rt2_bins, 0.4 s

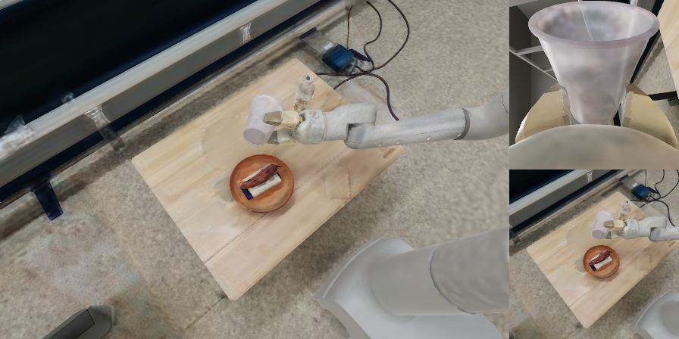R 575 94 246, 62 78 4, -12 15 -98, 67. Camera 241 413 900, 35 -29 -89, -64 -77 0

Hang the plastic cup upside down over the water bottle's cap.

0 135 97 144 173 163 143 133
